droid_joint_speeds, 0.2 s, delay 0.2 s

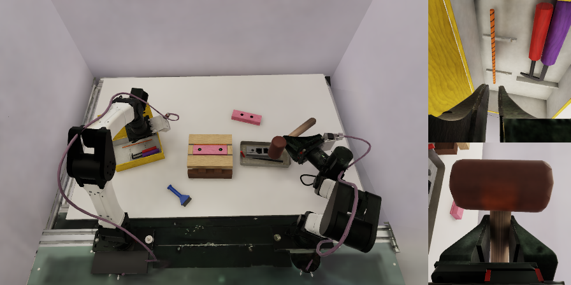R joints -24 73 14 50 -56 83, 299 -264 167, 84 54 -8, 8 3 100, 25. L joints -7 109 80 -50 -5 66, 380 311 66, 19 7 -98, -93 -30 -20, 14. Camera -177 -4 944, 52 0 -85, -1 -100 0

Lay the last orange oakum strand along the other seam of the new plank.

[0.00, 0.00, 0.00, 0.00, 0.00, 0.00, 0.99, 0.00, 0.00, -0.01, 0.01, 0.00, -0.01, 0.84]
